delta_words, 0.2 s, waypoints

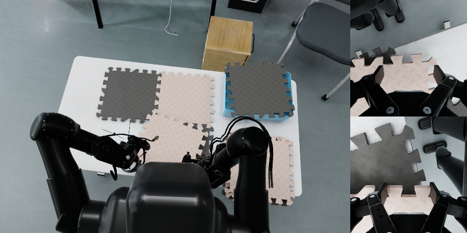R 93 1162 164, -16 98 7, -37 1 -93, 72. L -148 1102 191, 3 100 1, -89 2 45, 87. Camera 1219, 2 93 36, 100 -2 0

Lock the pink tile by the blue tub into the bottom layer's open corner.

R left 12 down 8 near 2 tipaway 0 close 12 L left 6 down 13 near 9 ccw 6 tipleft 1 open 1
